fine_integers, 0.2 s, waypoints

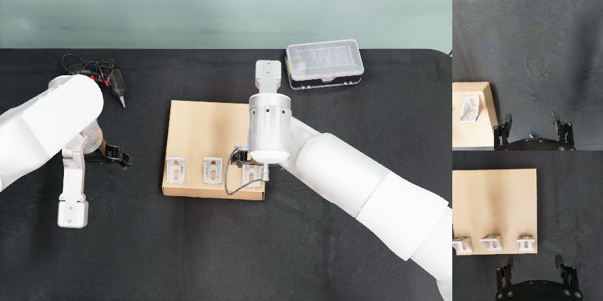R 533 -74 135, 24 -2 -97, -6 -100 0, 69. L 541 219 118, 11 -1 -99, 4 100 0, 69. Camera 99 -6 1088, 43 0 -90, -1 -100 0
53265,-7417,13487,31070,-948,3834,6947,54089,21895,11843,656,30305,-96,6933

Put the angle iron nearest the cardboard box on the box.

done
